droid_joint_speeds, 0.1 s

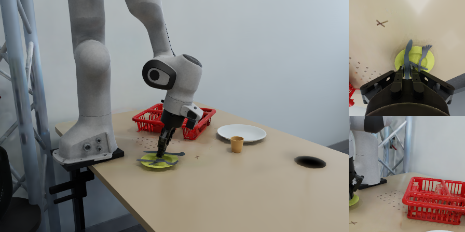R joints -18 -2 -35 -169 -4 150 -44, 146 -190 37, -20 24 -95, -77 -64 1, 16. Camera -446 -1062 480, 57 77 -29, 80 -60 0

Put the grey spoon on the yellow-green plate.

[0.00, 0.00, 0.00, 0.00, 0.05, 0.00, -0.06, 0.70]
